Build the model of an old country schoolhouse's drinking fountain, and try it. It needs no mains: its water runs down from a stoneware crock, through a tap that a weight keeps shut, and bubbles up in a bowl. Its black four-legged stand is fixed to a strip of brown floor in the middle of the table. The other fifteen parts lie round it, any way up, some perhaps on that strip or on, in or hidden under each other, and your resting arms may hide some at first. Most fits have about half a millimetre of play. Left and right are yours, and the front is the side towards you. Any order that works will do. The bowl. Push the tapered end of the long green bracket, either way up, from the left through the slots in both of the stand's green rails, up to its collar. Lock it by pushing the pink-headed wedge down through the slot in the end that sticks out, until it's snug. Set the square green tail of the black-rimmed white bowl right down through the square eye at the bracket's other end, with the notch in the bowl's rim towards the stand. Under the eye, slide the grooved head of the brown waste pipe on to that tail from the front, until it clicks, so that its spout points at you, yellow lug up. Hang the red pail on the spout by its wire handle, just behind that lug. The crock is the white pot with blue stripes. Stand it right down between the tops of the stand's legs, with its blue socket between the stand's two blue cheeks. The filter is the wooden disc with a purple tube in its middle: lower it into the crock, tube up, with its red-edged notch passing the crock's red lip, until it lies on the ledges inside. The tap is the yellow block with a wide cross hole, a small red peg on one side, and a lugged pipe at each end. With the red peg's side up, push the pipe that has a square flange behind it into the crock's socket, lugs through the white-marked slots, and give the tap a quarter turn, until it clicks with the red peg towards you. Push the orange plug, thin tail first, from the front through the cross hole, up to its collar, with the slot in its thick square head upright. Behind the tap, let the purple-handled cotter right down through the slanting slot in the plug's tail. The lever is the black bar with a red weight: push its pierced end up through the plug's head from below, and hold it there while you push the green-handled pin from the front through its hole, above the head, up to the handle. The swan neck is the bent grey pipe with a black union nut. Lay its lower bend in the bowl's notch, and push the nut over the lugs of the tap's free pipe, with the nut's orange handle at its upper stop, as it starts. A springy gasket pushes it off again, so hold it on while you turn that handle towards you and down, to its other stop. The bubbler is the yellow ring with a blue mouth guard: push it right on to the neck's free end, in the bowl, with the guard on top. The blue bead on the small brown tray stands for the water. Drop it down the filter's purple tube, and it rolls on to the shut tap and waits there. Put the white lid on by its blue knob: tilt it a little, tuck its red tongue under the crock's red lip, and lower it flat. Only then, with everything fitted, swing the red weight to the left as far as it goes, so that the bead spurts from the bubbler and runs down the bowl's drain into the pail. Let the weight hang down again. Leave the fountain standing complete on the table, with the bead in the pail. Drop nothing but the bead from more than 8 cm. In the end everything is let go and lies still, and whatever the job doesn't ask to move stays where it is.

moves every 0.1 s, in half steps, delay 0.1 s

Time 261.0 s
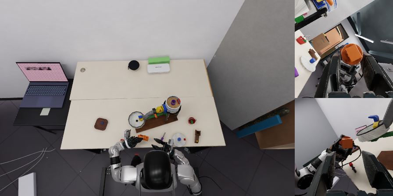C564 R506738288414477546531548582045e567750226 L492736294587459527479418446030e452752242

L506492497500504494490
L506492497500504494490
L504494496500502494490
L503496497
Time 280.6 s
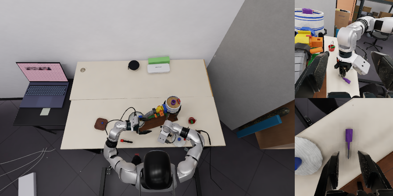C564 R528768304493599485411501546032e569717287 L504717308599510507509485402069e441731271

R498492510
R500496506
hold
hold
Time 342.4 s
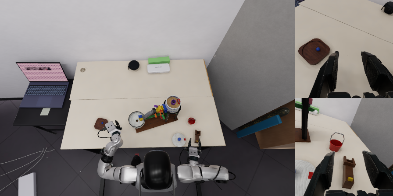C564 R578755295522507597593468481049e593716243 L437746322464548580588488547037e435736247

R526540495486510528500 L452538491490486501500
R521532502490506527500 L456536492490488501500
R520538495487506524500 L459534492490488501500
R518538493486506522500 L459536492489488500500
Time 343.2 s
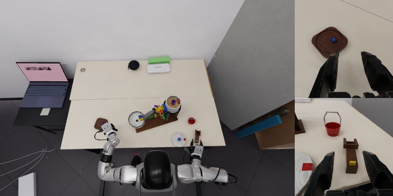C564 R584766296523526594597494477049e593718242 L426760320456557569583496556037e435738246

R514532492487502515500 L463526500494490503500
R513530493489502514500 L462520501497488503500
R510522490491502508500 L466522502496490501500
R507514490494502503500 L469520502497490500500
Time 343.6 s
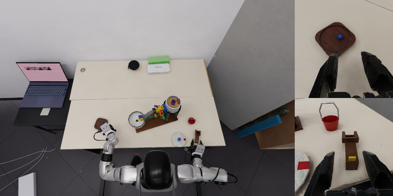C564 R585770296522532592597502476049e593719242 L422765320453560565580499559037e437739246

R504506490 L475512503499492501500
R504506490 L476508504500492503500
R504504490 L477504508501494501500
R504504490 L477504508501494501500
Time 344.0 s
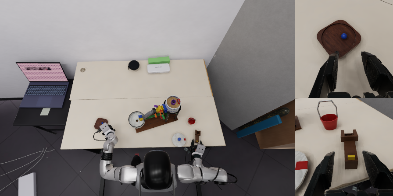C564 R586771296522532592597502476049e593719242 L420767320451560563579501561037e437740247

R503504492 L477504508501492501500
R501504493 L477502508501492501500
R501502496 L477504508501492501500
L480500505
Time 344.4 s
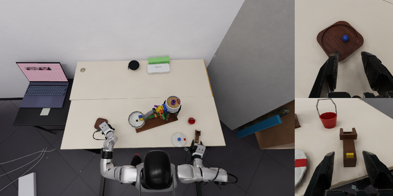C564 R586771295522533592597501476049e593719242 L418769322449560562578501563037e438740249

L486498503
L487494501
L489494500
L489494500
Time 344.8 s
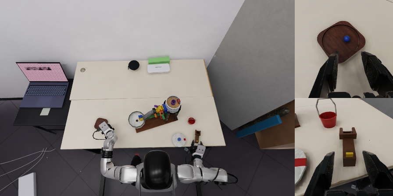C564 R586771295522533592597501476049e593719242 L418769322448560561577502564037e438740250

L489494500
L489494500
L492494500
L496494501
L499496501
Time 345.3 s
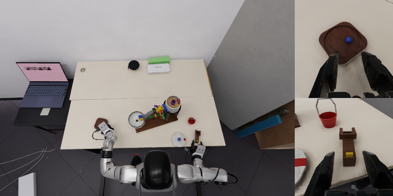C564 R586771295522533592597501476049e593719242 L416769322447560561576501565037e438740250

hold
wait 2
R504510518500500500496 L490506513500500500494
R510516533 L483512522500502500494
R511518531 L481514518
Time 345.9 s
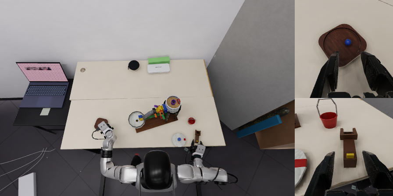C564 R587773298522533592597501477046e593720243 L415769325448559562576500565032e438739251

R512518527 L484518513
R508516526 L487516513
R510512527 L487514513
R507510524 L490514510
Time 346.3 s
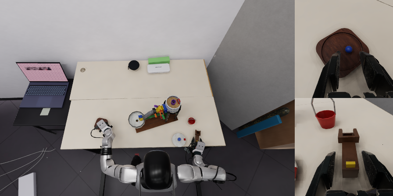C564 R588775302522534592597501477046e592722244 L412771327448559562576500564032e438739254

R505506517 L494510506
R504504516 L497510506
R504502518 L497512506
R503502523 L496512510
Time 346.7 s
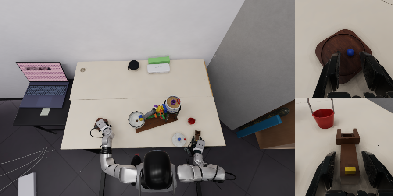C564 R589776304522534591597500477046e592723245 L411772328447559561576501565032e438739255

R504504521 L497514508
R503502517 L500512506
R501500513 L503510503
R500500508 L504506501
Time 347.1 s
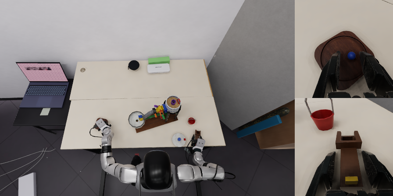C564 R589777306522534591597500476046e592724245 L410773329447559561576501565032e438738257

R499500507 L506506503
R500500506 L506504503
R499500504 L504504501
L504504501
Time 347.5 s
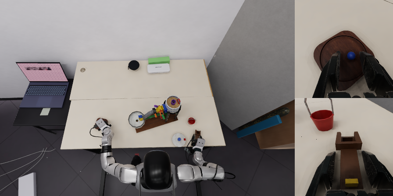C564 R589777306522534592597501476046e592724246 L410773329448559561576501564032e439738257

hold
hold
hold
hold
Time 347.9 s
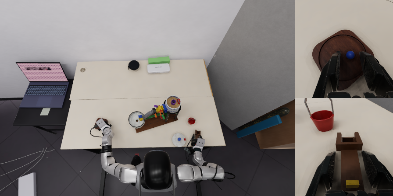C564 R589777307522534592597501476046e592724246 L410774329448559561577501564032e439739257

R499500501501500499490 L500502500501500501494
R499500501501500499490 L499504501501500501494
R499500501500500500486 L499504501500500500490
R497500500500498500491 L497504500499498499492
R497500500500498500478 L499502501500500500483
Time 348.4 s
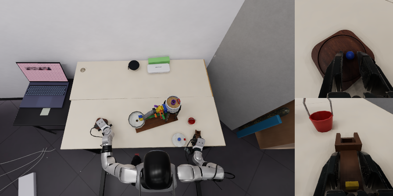C564 R589777307523533592597501475029e592725246 L410774330447559562577501564020e439739257

R497500500500500500481 L500502500500500500487
R499500499500500500489 L500502500500500500494
R500500500500500500488 L500502497500500500494
R500500500500500500488 L500502497500500500494
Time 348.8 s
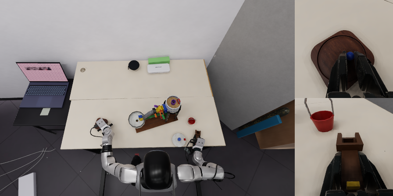C564 R589777307523533592597501476023e592725246 L410774330447559562577501564013e439739257

hold
hold
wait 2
R500480500 L500482500
R500460500 L500462500
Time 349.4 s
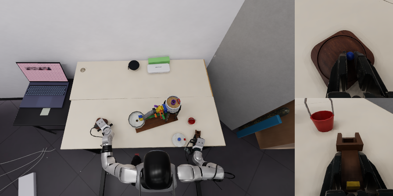C564 R589776307522533592597500476023e592723246 L410774330448559562577501564013e439738257

R497444500 L501456501500502497490
R494440503 L504456504503502494490
R466450511503494500490 L515472507506510489490
R442458518503490497490 L524482510509516483490
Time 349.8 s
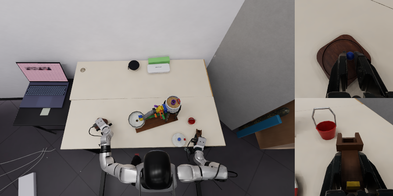C564 R588767307522534591597499476023e593717246 L411768329450560562578501563013e437737256

R449474516506490497490 L517488509507512487490
R446474516506488494490 L521492507509514483490
R438476516506488494490 L527494507509520477490
R440478516506488497490 L524492507509518480490
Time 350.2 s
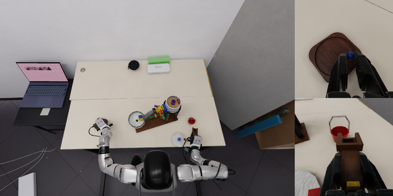C564 R578764309517532593599498483023e593716248 L415769329463563568583491554013e436736255

R438480513507488496490 L527492507509518477490
R432478516509488494490 L530496505510520473490
R439480515507490496490 L520494503509514477490
R439480512507490496490 L523494503509516477490
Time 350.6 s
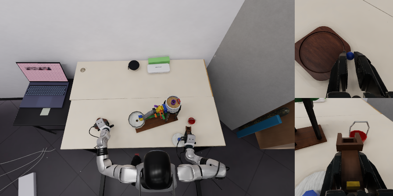C564 R566762312511530595599496490023e592720250 L420769330480564574587477544013e435735253

R433478512507488496490 L528494503509520472490
R443480511509490497490e491520525 L521494502507514479490
R443482508507490496490e488522528 L524492502509514475490
R435490505506488497490 L531490500510518470490
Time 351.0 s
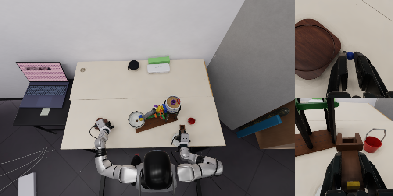C564 R557759314507526596600493494023e590726254 L425769330495563578587465534013e434734252

R418492505504486501490 L538490499510524465490
R419488506506486500490 L538488496510524465490
R422486506508486500490 L540488495510524465490
R424488505508486500490 L544486493512526463490
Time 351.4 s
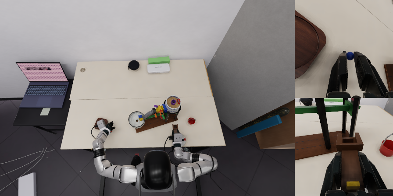C564 R543759314498525597600494503023e586733259 L432769329520558579582446519013e434733252

R425490503507488501490 L544484493513526465490
R431494503506488500490 L543484489512526466490
R433494504504488501490 L540484486510524468490
R435494502504488501490 L538482485510524468490
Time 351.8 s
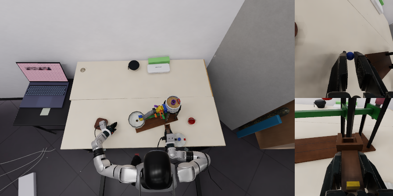C564 R528759314489523597599496512023e578740264 L442767327546544577568427500013e434732253

R435496502506490503490 L536480485509522469490
R436498501506490503490e458536505 L533480485509522472490
R441498502506490503490e459534501 L530480485509520472490
R443496502506490503490 L527480485509520472490
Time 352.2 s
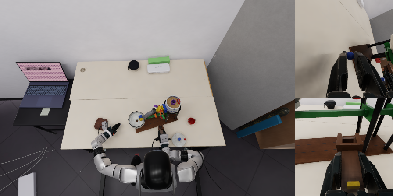C564 R517760313483522596598497518023e571745266 L448763324563530572554417487013e434732255

R445496504506490503490 L526480483507518473490
R443496502504490504490 L526482483506516475490
R445496501504490504490 L523482483507514476490
R446496499504490504490 L521480488507514476490
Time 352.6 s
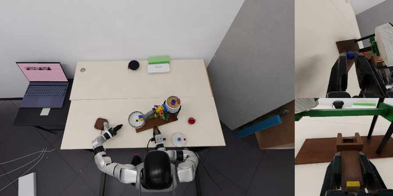C564 R509761313478521595597498523023e565749266 L452761321573519566541411480013e435732257

R449496499506490503490e463516497 L517480489507512479490
R448494498504490504490e463516494 L516482487507512479490
R453492501506492503490 L513484487507510482490
R456490504507494504490 L511484492507508482490
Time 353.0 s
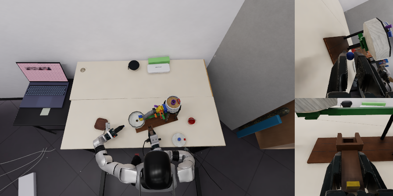C564 R500762313472520594596498528023e559751266 L456758318580506560526407473013e436733259

R458492502506494503490 L506488494506504489490
R456490501507492504490 L501492499503502494490
R456488501507492504490 L499494501
R458488500507492504490 L497496503
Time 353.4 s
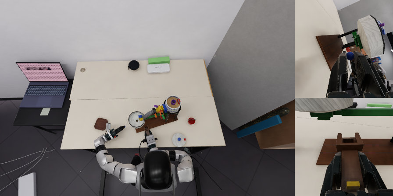C564 R494763313470519593595498531023e554752267 L457757318581502558523407472013e436733260

R458486500506492506490 L496496504
R462486501504492504490 L496496504
R470486501504494504490 L497496503
R476486501504496504490
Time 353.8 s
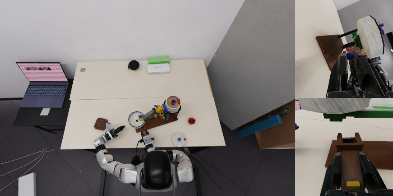C564 R489762313466517593594498535023e551752267 L457757318581502558523407472013e436733260

R477486500504496504490 L499496501
R475482500506496506490
R475482500506494506490
R475484500504494504490
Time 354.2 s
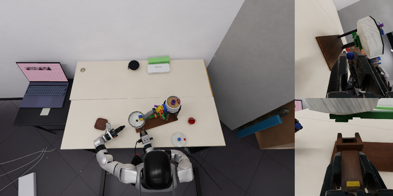C564 R486763313465517592593497536023e549752268 L457756318581502559523407471013e436733260

R476484501504496504490
R480484500504496504490
R486484500504498504490
R492484500504498504490
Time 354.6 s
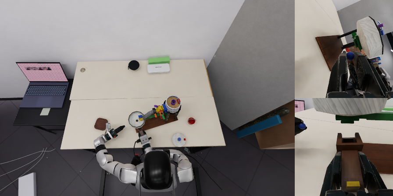C564 R484762313464516592593497537023e547752268 L457756318581502559523407471013e436733260

R492484500503498506490
R492484500503498506490
R492484500503498506490
R493486499
R494490500
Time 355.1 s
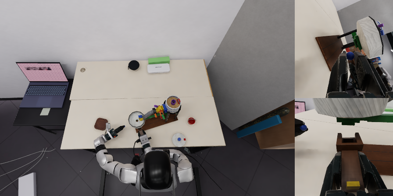C564 R484761313463515592593498537023e547752268 L457756318581502559523407471013e436733260

R497494500
hold
hold
hold
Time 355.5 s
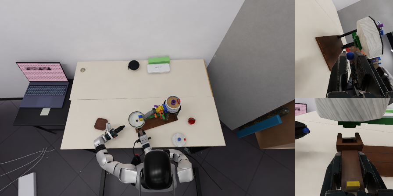C564 R483761313463514592593499538023e546752268 L457756318581502559523407471013e436732260

R499496501500504500490 L500494492499506504490
R497494506501508501490 L499488484497512508490
R499496507501510501490 L500484477497518511490
R503500509501510499490 L502488476496518513490
R504502507501508499490 L503492477496516510490
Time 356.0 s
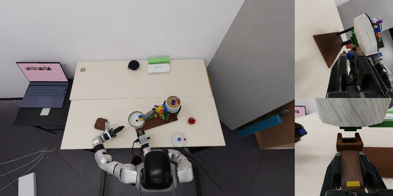C564 R482759313466513593594500534023e544752268 L456753316585507552526408470013e435730260

R503502506500506497490 L503492480496514507490
R501502504500506497490 L503496486497510506490
R500500506 L500494486496510507490
R500502508500504497490 L500494486496510507490
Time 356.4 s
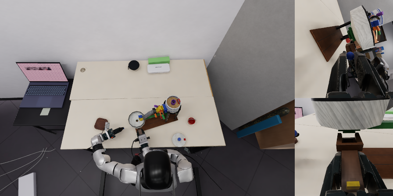C564 R482758314468513594595500532023e543752268 L456752313588511547527409469013e433727260

R500502511500504497490 L499494484496510507490
R500504508 L500498489497508506490
R501504504 L499500493
R503504503
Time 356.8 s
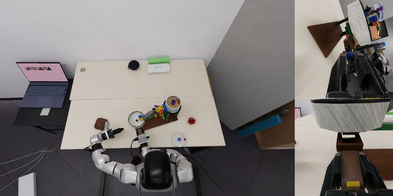C564 R482758315470512595595500531023e542752268 L456751312590514542529410469013e433726260

R503504503
R503504503
R503504503
R503504503
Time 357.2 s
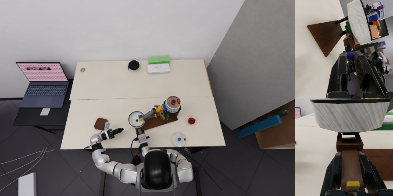C564 R482758315470512595595499531023e542752268 L456751311590515542529410469013e433726260

R501504501
R501504501
R501504501
hold
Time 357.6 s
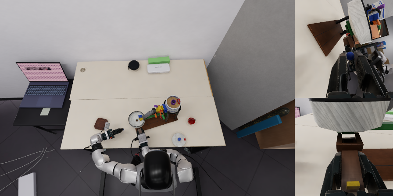C564 R482759316470513595595499530023e542752268 L456751311590515542529409469013e433726260

hold
hold
R499500501500502503490
R499500504
R499498504
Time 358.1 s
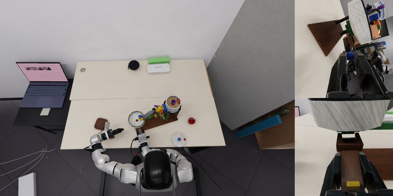C564 R482759316471513595596499529023e542752268 L456751311590515542529409469013e433726260

R499496504
R499494504
R497494506
R496496504
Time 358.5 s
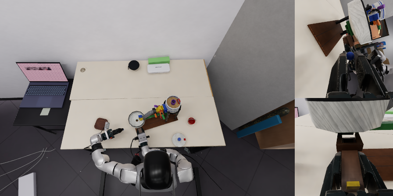C564 R482758317472512595596500529023e541752269 L456751311590515542529409469013e433726260

R496498504
R497498503
R499498504
R497498503
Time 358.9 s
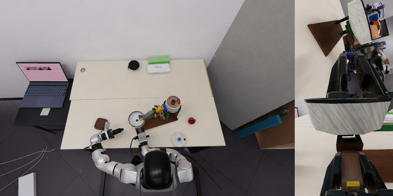C564 R482758317472513595596500529023e541751269 L456751311590515542529410469013e433726260

R497498503
R497500503
R497500506
R497498506
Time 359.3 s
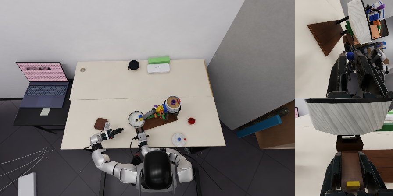C564 R482758318471513595596500529023e541751269 L456751311590515542529410469013e433726260

R499498504
hold
R499500504
hold
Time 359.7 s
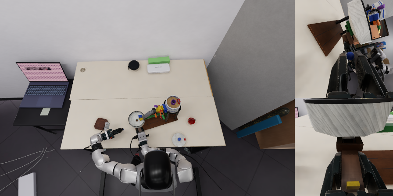C564 R482758319471513595596500529023e541751269 L456751311590515542529410469013e433726260

hold
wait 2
R499498504
R496500510
R494500517
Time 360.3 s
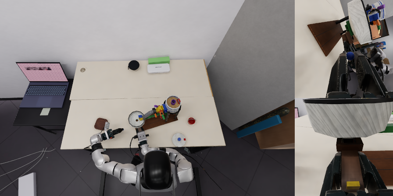C564 R481758320471513595596500529023e540751270 L456751311590515542529410469013e433726260

R493500521
R494500520
R496500518
R497500517
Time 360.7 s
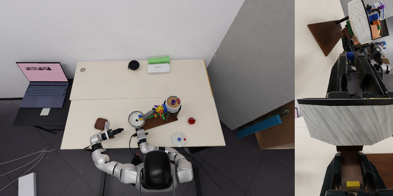C564 R480758323471513595596500529023e539750271 L456751311590515542529410469013e433726260

R496500518
R497500514
R498500510
R500500506
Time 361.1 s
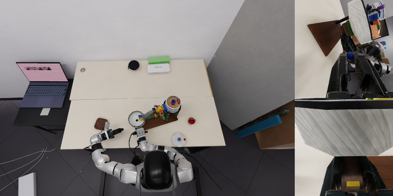C564 R479758325471513595596500529023e538749271 L456751311590515542529410469013e433726260

R500500506
R501500504
hold
hold
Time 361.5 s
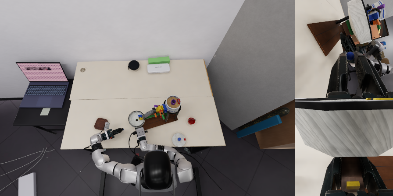C564 R479758325471513595596500529023e538749272 L456751311590515542529410469013e433726260

hold
R500500500500500500514 L509484492504502504490
L516468485511506509490
R499500499500500500513 L533440493521506513490
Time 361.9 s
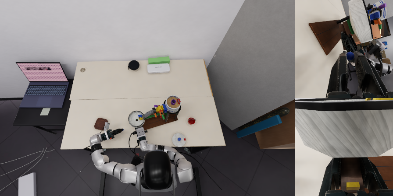C564 R479758326472513595596500529034e538749272 L456750309589518542533411469013e432725258

L544424510528504514490
L542428515527502510490
R497500497 L544428519525500509490
R499500496 L544428525527496510490
